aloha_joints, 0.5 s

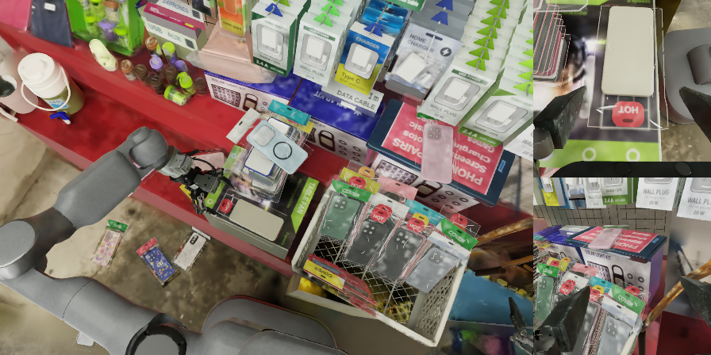R joints -146 57 125 120 78 -17 -49, 304 -452 600, 89 37 -27, 39 -92 2, 88. L joints 148 14 -103 -97 -42 -4 70, 375 255 326, -8 -66 -75, -99 12 0, 88. Camera 137 60 1392, 31 9 -95, 29 -96 0
[2.591, 0.236, -1.789, -1.684, -0.739, -0.068, 1.216, 1.00, -2.550, 0.988, 2.184, 2.102, 1.365, -0.300, -0.861, 1.00]

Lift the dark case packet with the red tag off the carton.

[2.593, 0.292, -1.787, -1.669, -0.710, -0.079, 1.225, 1.00, -2.550, 0.988, 2.184, 2.102, 1.365, -0.300, -0.861, 1.00]
